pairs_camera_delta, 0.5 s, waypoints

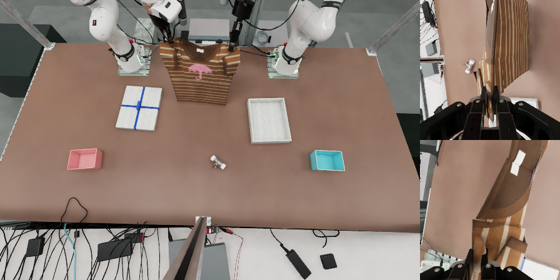R -172 -433 770, 4 10 99, 17 98 -10, 13. L 92 -399 777, -24 74 63, 12 -62 78, 13. Camera 1034, 0 -31 -95

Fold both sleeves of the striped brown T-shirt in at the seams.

R: position x=+10 y=+85 z=-28 rotation rx=-4.3 ry=-3.2 rz=+0.9 grip=-13 | L: position x=-10 y=+57 z=-50 rotation rx=-2.6 ry=-1.9 rz=+1.0 grip=-13
